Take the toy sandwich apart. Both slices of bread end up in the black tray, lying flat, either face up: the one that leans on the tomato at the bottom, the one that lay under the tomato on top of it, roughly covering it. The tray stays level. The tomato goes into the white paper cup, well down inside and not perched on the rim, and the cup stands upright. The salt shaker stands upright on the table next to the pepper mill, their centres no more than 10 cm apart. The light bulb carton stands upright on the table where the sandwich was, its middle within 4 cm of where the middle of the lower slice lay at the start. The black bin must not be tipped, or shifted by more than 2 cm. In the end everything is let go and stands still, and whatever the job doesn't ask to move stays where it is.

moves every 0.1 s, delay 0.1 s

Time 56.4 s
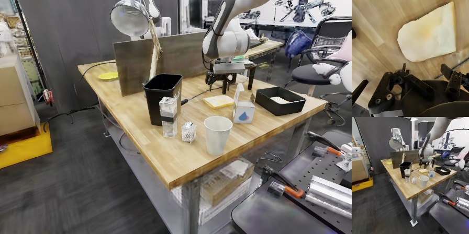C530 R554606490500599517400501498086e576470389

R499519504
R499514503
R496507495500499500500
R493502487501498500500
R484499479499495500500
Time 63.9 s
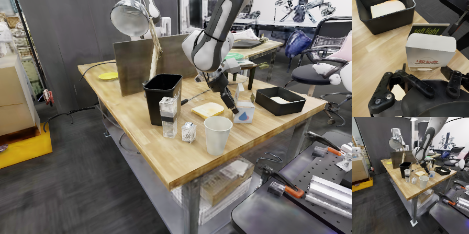C530 R562603436558581494489500401086e569459374

R504505500
R503504500
R502502500
R501500501
hold
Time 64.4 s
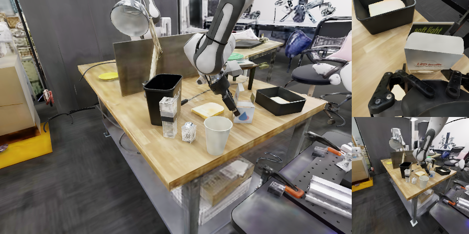C530 R564605436558581494489500401086e569460374

hold
R501500500500501500460
R500500500500501500460
R500500500500500500460
R499500500500500500460
R500500499500500500460
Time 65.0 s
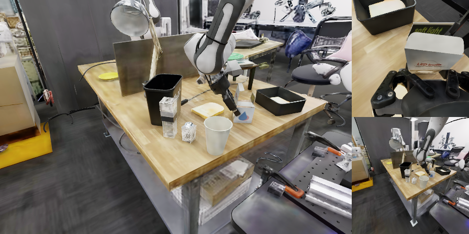C530 R564605436558581494489500401074e569460374

R501500499500500500460
hold
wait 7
R498484506500498500490
R497468511500495500490
R496471517500488499490
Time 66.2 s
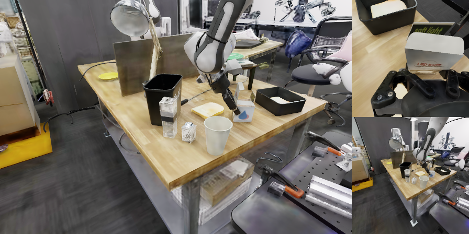C530 R563601437558581495491500400074e569459374

R496488519500483499490
R496505521500482499490
R495503525500482500490
R494498528500482500490
R493500527500482500490
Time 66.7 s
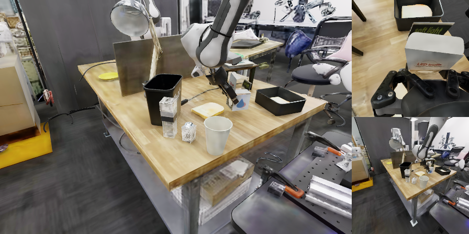C530 R560596448557581513522500402074e571456372

R494502526500483500490
R494501527501483500490
R494500527500482500490
R494501526500481500490
R494502526500482500490
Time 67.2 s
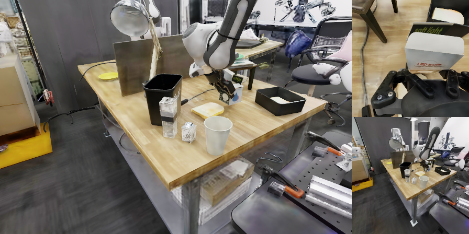C530 R556596461550581531553500415074e571457373

R494502527501482500490
R494502527500482500490
R494503525500484500490
R497503517500490500490
R498508510501495500490
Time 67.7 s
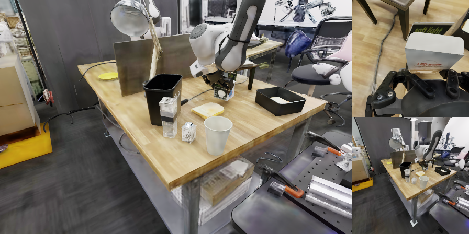C530 R553597473537581544576500435074e572459377

R498511505501496500490
R498513506501497500490
R499510506500498500490
R499506506500498499490
R499507504
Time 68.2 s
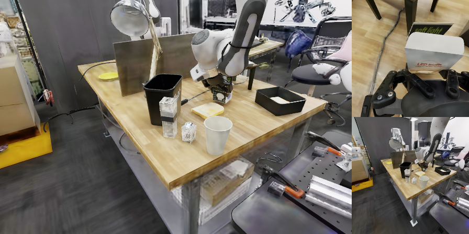C530 R552601475535581547580500440074e570463379

R500508502
R500508502
R500506502
R500503503
R500501503
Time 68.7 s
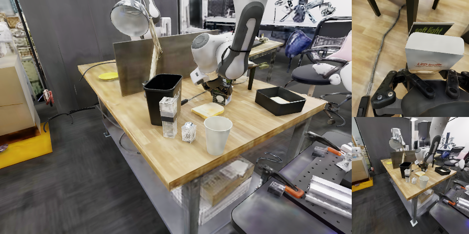C530 R552604476535581547581500441074e569465380

R500501502
R500501502
R500501502
R500501502
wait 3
R500501500500500500516
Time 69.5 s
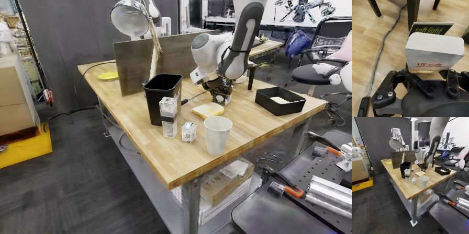C530 R552605476535581547581500441074e569465380

R500501500500500500516
R500501499500500500516
R499499499500500500510
R496491496
R495485493
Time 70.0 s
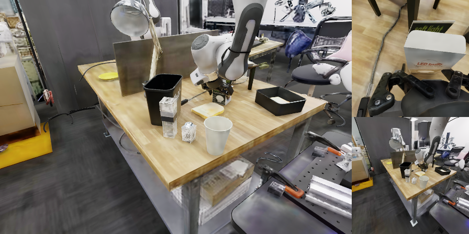C530 R552605476535581547581500441089e569465379

R491476485
R488469480
R488462479
R491458481
R494457485
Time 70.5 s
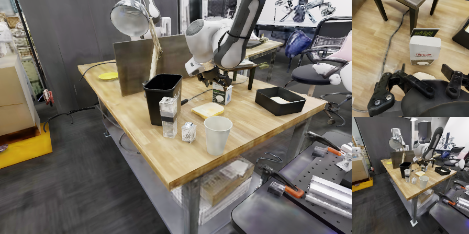C530 R546590469534581548581501441089e573455373

R496456488
R498475492
R500494495
R501507497
R500503499
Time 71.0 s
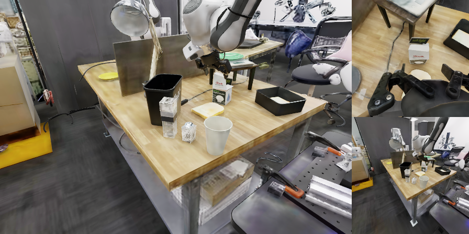C530 R544577466535581548581500441089e579446366

R500498500
hold
R501501498
hold
hold
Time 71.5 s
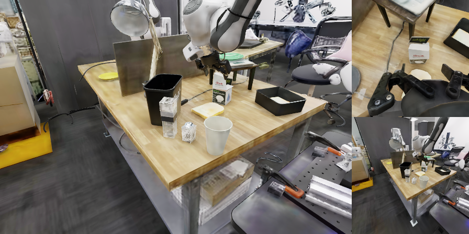C530 R544577466535581547581500441089e578447367

hold
R496504498499507504500
R492509496498513509500
R488512497497515510500
R489513498497515510500
R489512498497515510500
R489512497497515509500
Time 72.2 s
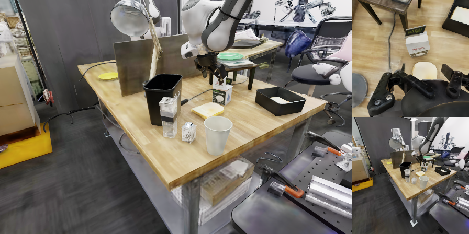C530 R540581463532588536563509423089e577449369

R489512497497515509500
R489513497497516510500
R489512497498516510500
R489512498498515510500
R488512497497515510500
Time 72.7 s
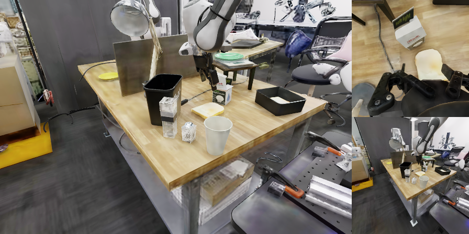C530 R535587461524594523536514408089e577452373

R489512497497515510500
R490511498498515510500
R488512497498515510500
R488513497497515510500
R489512497497515510500
